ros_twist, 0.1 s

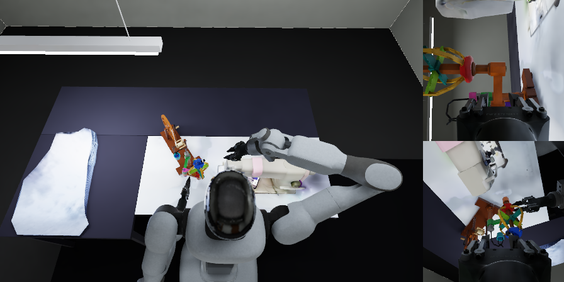R 337 -21 414, 22 54 -82, -91 42 4, 36. L 323 182 113, 97 -23 2, 3 4 -100, 40. Camera -170 42 1427, 50 1 -87, 1 -100 0

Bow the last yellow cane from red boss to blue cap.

right_twist: {linear: {x: 0.000, y: 0.000, z: 0.000}, angular: {x: 0.00, y: 0.00, z: 0.00}}
right_gripper: {position: 0.036}
left_twist: {linear: {x: 0.062, y: -0.016, z: 0.011}, angular: {x: 0.00, y: 0.00, z: 0.00}}
left_gripper: {position: 0.040}
